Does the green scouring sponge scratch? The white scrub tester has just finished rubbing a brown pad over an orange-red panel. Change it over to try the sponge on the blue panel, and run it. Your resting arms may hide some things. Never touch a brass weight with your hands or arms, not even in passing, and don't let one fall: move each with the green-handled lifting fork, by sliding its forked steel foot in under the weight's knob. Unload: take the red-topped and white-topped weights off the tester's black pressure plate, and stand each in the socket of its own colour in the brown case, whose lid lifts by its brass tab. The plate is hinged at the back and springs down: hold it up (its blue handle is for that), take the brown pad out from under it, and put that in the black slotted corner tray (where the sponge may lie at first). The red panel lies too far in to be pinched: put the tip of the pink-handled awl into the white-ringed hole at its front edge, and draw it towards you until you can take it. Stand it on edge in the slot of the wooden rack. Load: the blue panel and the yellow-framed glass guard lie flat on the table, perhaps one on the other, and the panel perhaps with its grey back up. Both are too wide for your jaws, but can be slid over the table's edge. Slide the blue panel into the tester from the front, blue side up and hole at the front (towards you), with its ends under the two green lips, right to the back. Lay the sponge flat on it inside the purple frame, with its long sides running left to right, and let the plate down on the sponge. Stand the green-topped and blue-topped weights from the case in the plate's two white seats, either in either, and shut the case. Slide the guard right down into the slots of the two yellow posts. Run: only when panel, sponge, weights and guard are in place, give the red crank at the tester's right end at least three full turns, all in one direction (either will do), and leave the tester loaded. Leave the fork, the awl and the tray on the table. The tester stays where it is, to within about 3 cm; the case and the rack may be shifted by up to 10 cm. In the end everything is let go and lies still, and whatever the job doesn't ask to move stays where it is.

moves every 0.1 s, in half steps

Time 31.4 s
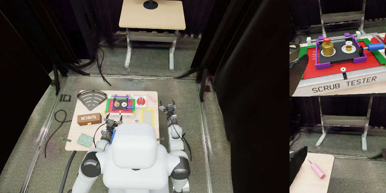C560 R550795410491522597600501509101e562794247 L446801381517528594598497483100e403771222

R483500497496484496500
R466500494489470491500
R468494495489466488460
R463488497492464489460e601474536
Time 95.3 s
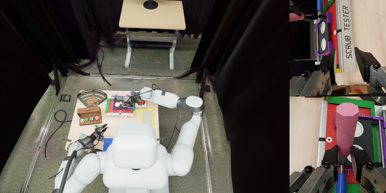C560 R459803399442580515503483599019e580715350 L428813358547543577501587450026e388750216

R449512491483532503490 L519534529534490498500e550558497
R452518491486532505490 L518538536535492499500e534556515
R456520492487534507490e474528508 L522542537535494499500
R468524490491532508490e482520504 L521544539531498501500
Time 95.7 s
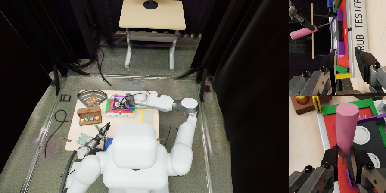C560 R450807398444580521528494596019e576722351 L432819365544521587502597475026e396762218

R477524494496526507490 L518538536525500500500
R486524494496522507490 L514532531521500502500e504542544
R489518497498516507490e494506500 L511526526517502500500e499532540
R493510498501512507490e496490504 L512524519513504502500
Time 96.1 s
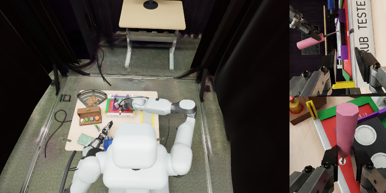C560 R446813397443577528543498590019e574727351 L436824371545508589501600491026e398771226

R503510503503510503490 L505518517510502502500
R503508503501508504490 L505514514508500500500
R500506503501508504490 L504512513508500500500
R503506506500508503490e497490503 L505512511507502502500
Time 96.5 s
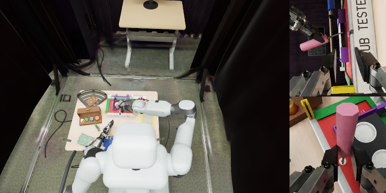C560 R446815397443576532548499588019e574728351 L437826374546502589501600497026e400775230

R500504503500508503490e496486504 L505512511507502502500
R501502507503506503490 L504510510507500502500e522522515
L503510506e521516505
L496504504
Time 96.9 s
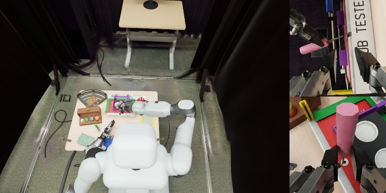C560 R446816397443575534551500586019e573727351 L438828375546499589500600501026e402778232

R503496506 L494498503
R503496506 L496498501
R503496506
R503496503
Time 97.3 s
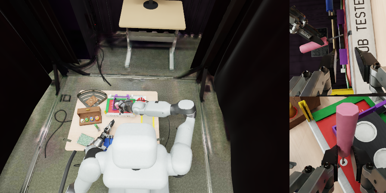C560 R446816397443575534551500586019e574727351 L438828375546499589500600501026e402778232

hold
hold
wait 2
R499506504
R497512506
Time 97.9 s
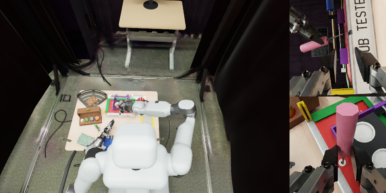C560 R447816398443575535551499586019e574727351 L438827375546499589500600501026e402778232

R496514501
R494512494
R496508496
R497506497
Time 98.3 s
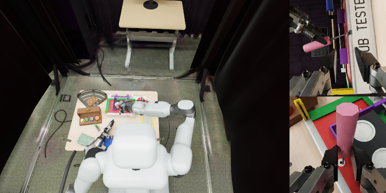C560 R446818398443575535552499586019e573728351 L438828375546499589500600501026e402778232

R494506497e490492504
R494506497e489492505
R494504497
R496506499
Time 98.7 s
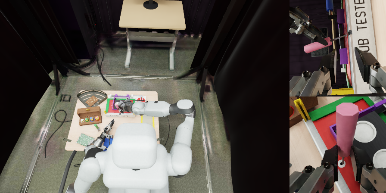C560 R446818398443574535551499586019e572727352 L438828375546499589500600501026e402778232

R496506499
R496506499
R496508493
R496508487
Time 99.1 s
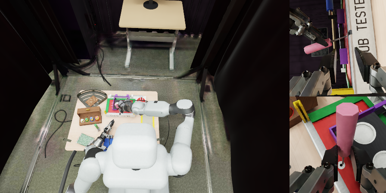C560 R445818399443574535551499586019e572727352 L438828375546499589500600501026e402778232

R496506473
R496506459
R498506455
R499508456
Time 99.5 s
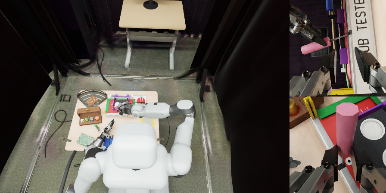C560 R445818393443574535551499586019e572728352 L438828375546499589500600501026e402778232

R499506459
R498504460
R498502460
R499504459
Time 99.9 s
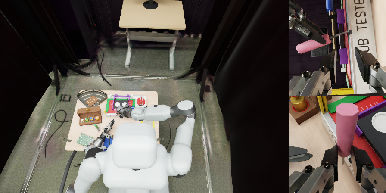C560 R445819386443574535551499586019e574729351 L438828375546499589500600501026e402778232

R499496473
R497490489
R497462500
R497438503
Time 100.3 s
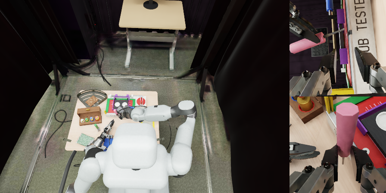C560 R445815384443575534551499586019e575727351 L438828375546499589500600501026e402778232

R496452501
R497482500
R501502496
R500502497
R500502497
R500502497
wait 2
R505508520
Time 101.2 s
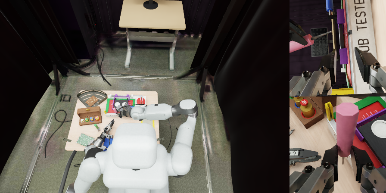C560 R444810385443575534551500586019e575725351 L438828375546499589500600501026e402778232

R509514541
R513516557
R509514552
R504510541
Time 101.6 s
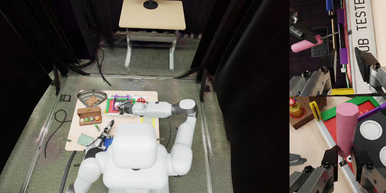C560 R446813393443575534551500586020e575725351 L438828375546499589500600501026e402778232

R501512530
R500512523
R498510513
R497510508
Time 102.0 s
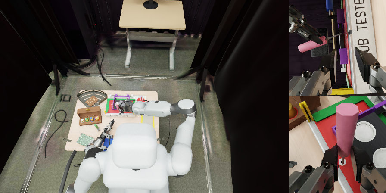C560 R446815397443575534551500586020e574725352 L438828375546499589500600501026e402778232

R497512506e489496505
R497512506e490496504
R499508504
R496504504
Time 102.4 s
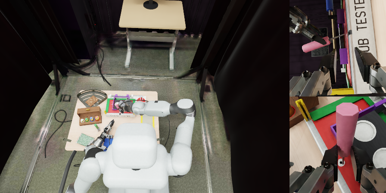C560 R446817398443575534551500586020e572725352 L438828375546499589500600501026e402778232

R496506501
R497506500
R497504500
R496502501
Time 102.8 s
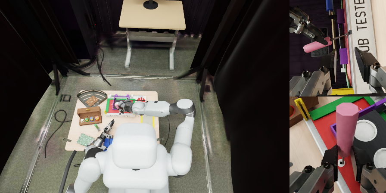C560 R446818398443575534551500586020e572726352 L438828375546499589500600501026e402778232

R496502501
R496504501
R497504500
R497506500
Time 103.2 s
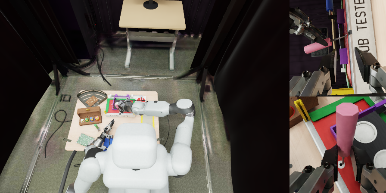C560 R445818398443574535551500586020e571726352 L438828375546499589500600501026e402778232

R499506499
R499504499
R500504497
R500506497
R500504497
R500504497
R500504497
R500504497
R501504499
R501504499
R501504499
R501504499
R500504497
R503504494
R503502492
R504502490
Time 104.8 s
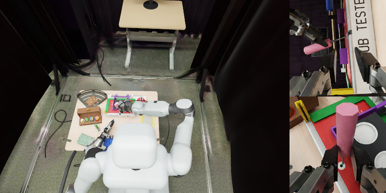C560 R445818398443574535551499586020e571726352 L438828375546499589500600501026e402778232

R504502490
R506504494
R503504497
R500496503
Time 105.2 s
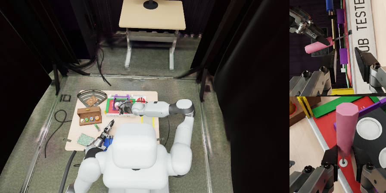C560 R445820396443575534551500586020e571726352 L438828375546499589500600501026e402778232

R501496504
R501494504
R500494506
R500494506
R500494506
R500494506
R501494504
R500496503
hold
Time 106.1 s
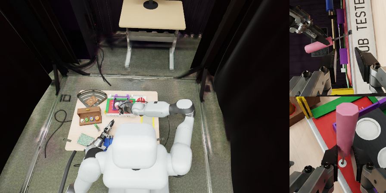C560 R446819397443575534551500586020e572726352 L438828375546499589500600501026e402778232

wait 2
R499498496
R497500491
R498500480
R498500472
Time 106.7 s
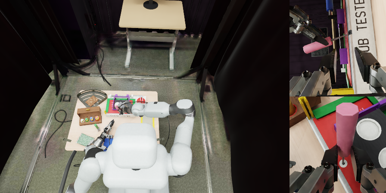C560 R445819395443575535551499586020e572726352 L438828375546499589500600501026e402778232

R498502463
R496502462
R499504462
R499504462
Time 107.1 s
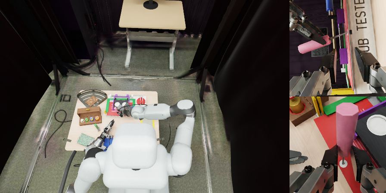C560 R445818389443574535551499586020e573727352 L438828375546499589500600501026e402778232

R501504463
R499506462
R500500475e506512494
R499494487e506506497
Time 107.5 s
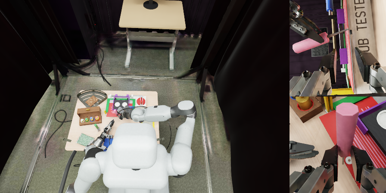C560 R445818384443575534551499586020e574728351 L438828375546499589500600501026e402778232

R499464499
R499440499
R496454501
R497484500
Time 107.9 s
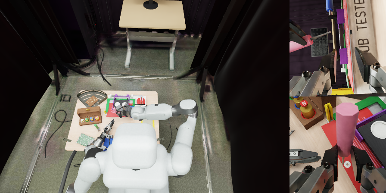C560 R444810385443574535551499586020e576725351 L438828375546499589500600501026e402778232

R501504496
R501504496
R501504496
R501504496
R501502496
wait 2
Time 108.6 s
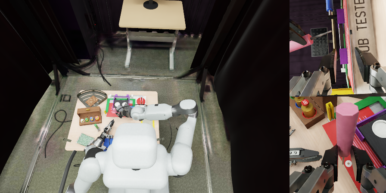C560 R444810384443575534551499586020e576724351 L438828375546499589500600501026e403779233

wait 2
R527492513506486497490 L511512526500496500500
R551484523509472494490 L523522553499490499500
R546484530507482496490 L523514541500494497500
R545482532507480496490 L516502531
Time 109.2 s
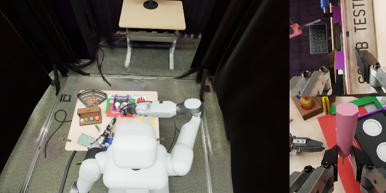C560 R452808386440575528537495593020e582718349 L441830382542499591501600501026e407783236

R551478523509468494490 L509502530e532522516
R546482536510482496490 L511500523e534520509
R542482535507482496490 L505500526
R549480522507468493490e510450493 L509504530
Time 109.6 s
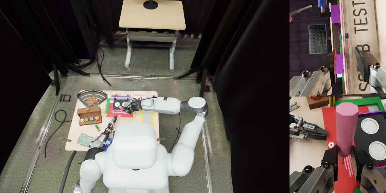C560 R460805389437576519518490598020e586710348 L443831387542499591501600501026e412786239

R567472549510468490490e511442492 L511502523500498500473
R566474551510468487490 L507502507500498500473
R561480546510466487490 L503502500500500500483
R560480548509466489490
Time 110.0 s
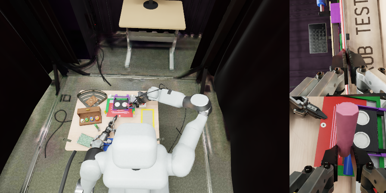C560 R473801396440579508492484598020e586701347 L443831389541499591501600501003e413787241

R556486546507466487490
R556490549509468483490
R553496549509468483490 L500502472
R553498549509468483490e467502515 L501502443
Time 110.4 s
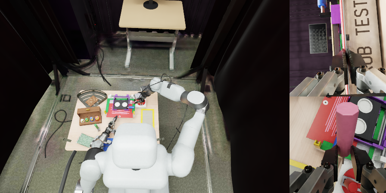C560 R484799404448585497466482592020e580697349 L443831386542499591501600501003e412786239

R556506549509468483490e466510516 L500502428
R547508546509468483490 L500502428
R547516546510470482490 L498500429
R550520546510470482490 L497500428
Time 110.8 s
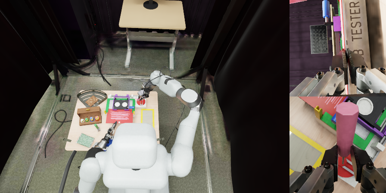C560 R494802412460591492443482580020e572699352 L444831372542499591501600501003e412780228

R553526543512470480490 L497500428
R552530545513470479490 L497500428
R546532539513474479490e469526511 L498484432496500501498
R543532536512476480490e477528508 L497468436
